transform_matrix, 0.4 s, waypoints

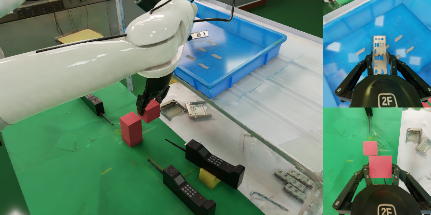R 448 -59 182, -1 35 -94, 100 0 -1, 60. L 732 39 352, 63 -41 -66, -61 -79 -9, 46. Camera 2 -675 817, 49 59 -64, 77 -64 -1
right matrix: -0.001 1.000 -0.007 0.448 0.936 0.004 0.353 -0.059 0.353 -0.006 -0.936 0.182; gripper: 0.060
left matrix: 0.488 -0.609 0.625 0.732 -0.460 -0.788 -0.409 0.039 0.742 -0.088 -0.665 0.352; gripper: 0.046

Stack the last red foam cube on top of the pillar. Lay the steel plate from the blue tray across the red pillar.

right matrix: -0.007 1.000 -0.008 0.416 0.937 0.010 0.350 -0.015 0.350 -0.005 -0.937 0.168; gripper: 0.047
left matrix: 0.484 -0.623 0.615 0.728 -0.472 -0.777 -0.415 0.040 0.737 -0.089 -0.670 0.354; gripper: 0.034
